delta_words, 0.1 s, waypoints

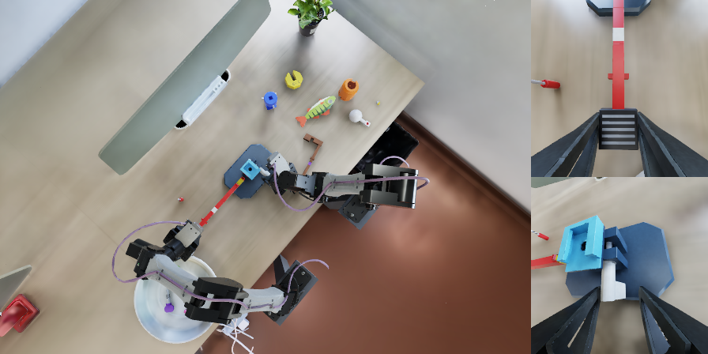R 12 1137 124, -67 69 27, 63 33 70, 49. L -253 1121 -83, 35 85 39, 75 0 -67, 44. Camera 1176, 0 100 10, 100 0 0

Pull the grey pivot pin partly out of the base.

R left 7 up 9 away 1 tipleft 3 open 1 L right 0 tipaway 0 close 44
